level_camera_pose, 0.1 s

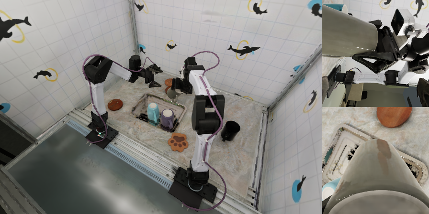R 102 582 665, -28 84 46, 95 31 2, 78. L -6 543 723, 87 0 -50, 6 -99 11, 96. Camera 783, 0 74 67, 100 0 0
R526646416472584546595531502078 L499636431587500450506401511096

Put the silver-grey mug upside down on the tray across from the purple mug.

R526649411489596525599507516063 L499636431587500450507401511096
